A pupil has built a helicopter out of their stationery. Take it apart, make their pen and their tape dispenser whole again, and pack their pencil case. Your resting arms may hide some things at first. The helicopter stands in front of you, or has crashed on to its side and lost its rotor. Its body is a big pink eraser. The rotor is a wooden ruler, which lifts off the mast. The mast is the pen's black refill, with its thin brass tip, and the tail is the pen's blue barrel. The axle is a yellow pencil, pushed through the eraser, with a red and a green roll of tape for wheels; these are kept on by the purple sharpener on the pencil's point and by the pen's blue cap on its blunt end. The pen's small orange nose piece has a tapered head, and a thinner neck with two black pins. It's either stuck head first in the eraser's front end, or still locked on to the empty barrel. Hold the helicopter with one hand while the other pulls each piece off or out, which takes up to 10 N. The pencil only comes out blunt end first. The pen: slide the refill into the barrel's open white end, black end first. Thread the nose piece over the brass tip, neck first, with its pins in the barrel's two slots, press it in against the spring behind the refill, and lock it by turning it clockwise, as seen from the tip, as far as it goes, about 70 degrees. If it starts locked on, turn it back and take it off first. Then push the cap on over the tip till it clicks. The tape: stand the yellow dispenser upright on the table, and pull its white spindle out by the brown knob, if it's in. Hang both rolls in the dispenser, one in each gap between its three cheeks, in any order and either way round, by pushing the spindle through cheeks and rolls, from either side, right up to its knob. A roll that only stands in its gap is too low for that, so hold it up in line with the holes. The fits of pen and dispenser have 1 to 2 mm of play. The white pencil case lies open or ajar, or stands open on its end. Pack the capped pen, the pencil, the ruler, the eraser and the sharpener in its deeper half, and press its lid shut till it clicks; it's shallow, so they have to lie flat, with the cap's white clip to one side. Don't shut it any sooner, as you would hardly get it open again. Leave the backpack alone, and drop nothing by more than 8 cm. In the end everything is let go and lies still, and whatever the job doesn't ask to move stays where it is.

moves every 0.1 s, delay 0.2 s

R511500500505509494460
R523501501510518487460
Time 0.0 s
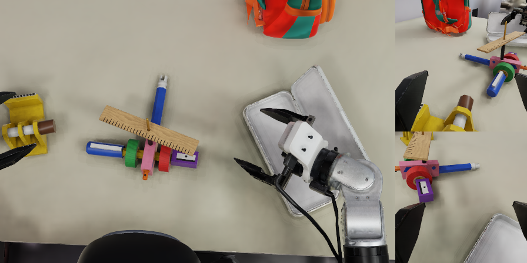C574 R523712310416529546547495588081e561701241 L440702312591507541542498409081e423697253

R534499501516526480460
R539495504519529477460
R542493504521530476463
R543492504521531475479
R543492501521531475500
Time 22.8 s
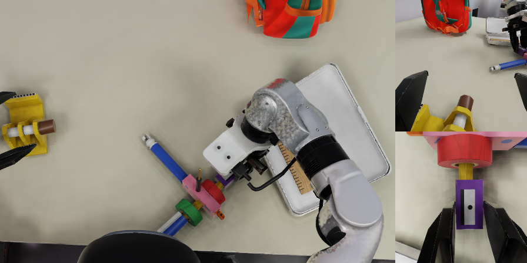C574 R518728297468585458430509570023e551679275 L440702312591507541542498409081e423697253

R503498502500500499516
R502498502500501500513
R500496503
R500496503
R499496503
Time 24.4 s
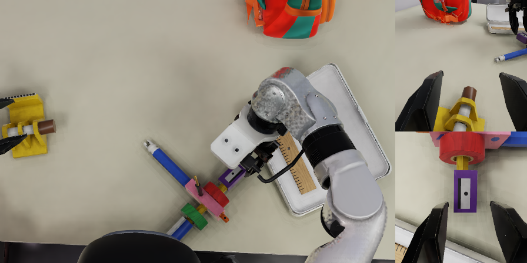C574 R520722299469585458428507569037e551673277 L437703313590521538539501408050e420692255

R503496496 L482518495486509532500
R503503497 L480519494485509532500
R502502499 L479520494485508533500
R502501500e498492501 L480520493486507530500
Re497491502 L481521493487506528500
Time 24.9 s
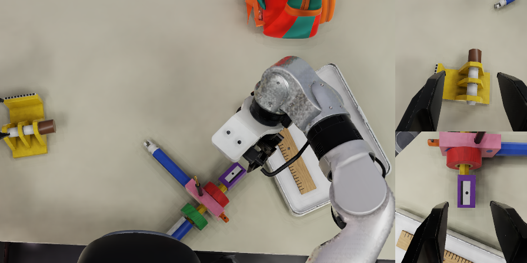C574 R520716299469585457427509568037e551666278 L431705313572566520523504403047e418675261

R502501500 L490520495491503518500
R501502499 L499521499495501510500
L503514501498499504500
L501507502
L499501501
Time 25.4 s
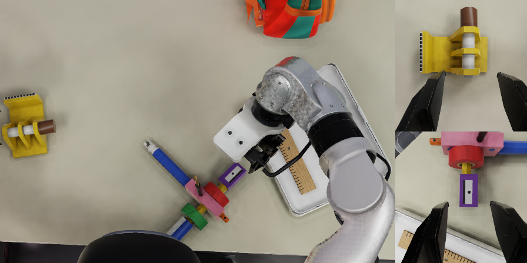C574 R521716299469585456428509569037e550664278 L427713311550586505514497401047e419672264

L497500501
L498500501
L497500501
L498500501
hold
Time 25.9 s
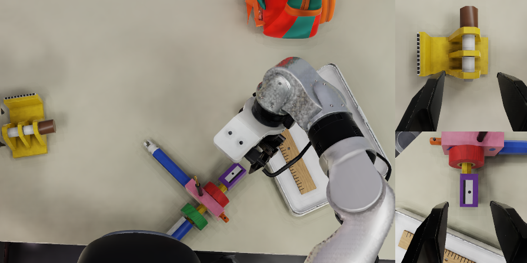C574 R521716299469585456428509569037e550664278 L428714311549587505515497401047e419672264

hold
hold
hold
L506508502
L510516503
L512519503
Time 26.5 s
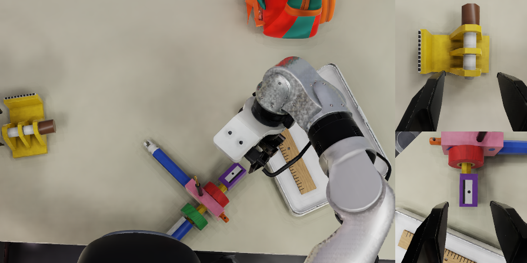C574 R521716299469585456428509569037e550664278 L427714312549587506516497401047e419672264

L511516503
L508511502
L505507501
L502504501500500499460
L501502500500500499460
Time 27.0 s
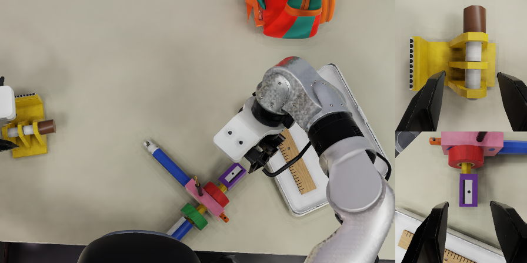C574 R521716299469585456428509569037e550664278 L431721313549587506516498401047e420675265

L501501499500500500467
L501501499499500500477
L500501499499500500477
L500501499499500500477
hold
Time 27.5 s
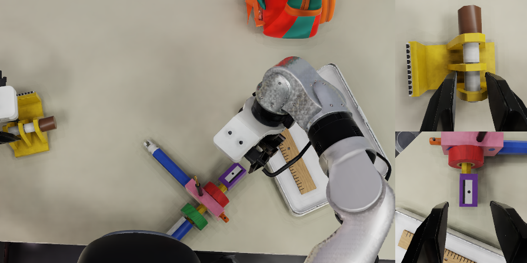C574 R521716299469585456428509569037e550664278 L432721313550587507516498401024e420675265

hold
hold
hold
R484500502499509506500 L502488499
R468500504497519512500 L504475498
R452499504495529518500 L526475494501504500490
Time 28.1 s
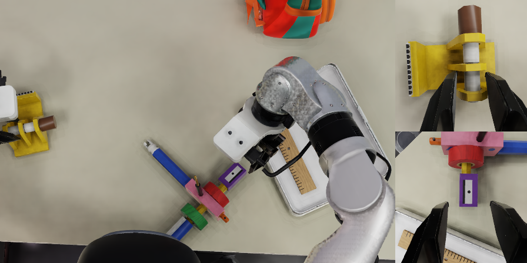C574 R520716299468584457428509569037e550664278 L432721313549587506517498401024e420675264

R446499505494533521500 L548482493502506499490
R444499505493535522500 L565491490502509498490
R443498505493535522500 L569495489502509498490
R448497505494532520500 L559498491503507499490
R454498504495529518500 L553499492503507499490
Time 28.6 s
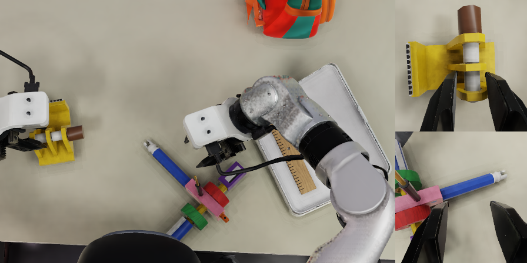C574 R499716303432569475463498593037e551666277 L447717308549587500509495401024e418672262

R463503502496520513500 L533506498503504499490
R468507499498511508500 L517512502503502499490
R481505499499504504500 L505510505503500499490
R492502500 L501505505504500499490
L499502504
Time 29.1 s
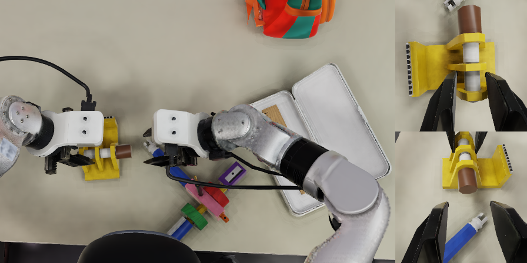C574 R482718304415553497495498600037e551671277 L463721303549587496502494400024e420674265

L499501503
R499499499 L499501503
R498499498 L499501502
R499499499 L499501502
L499500502
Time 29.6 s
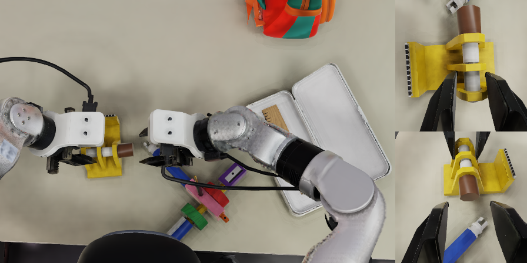C574 R481718305415553498497498600037e550672278 L463721304550586497501497400024e420675265

hold
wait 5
R494504501496496499500
R488508502491492498500
R485510504493494498500
R488509505497499499500
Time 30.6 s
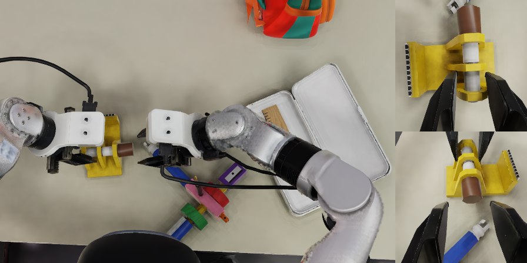C574 R479719304415552493493502600037e548673278 L463721304550586498501497400024e420675264

R491505501
R495504501
R498502502500501500463
R499501501500500500463
R500501500500500500476
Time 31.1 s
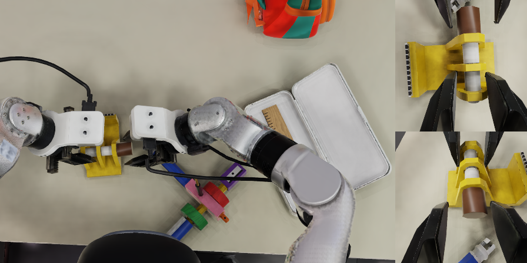C574 R475722305416553488490506599030e541676281 L463721304550587498501497400024e420675264

R500501498500499500479
R500501498500499500479
R500501498500499499479
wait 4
R504501499
R507500500
R510500500
R512501501
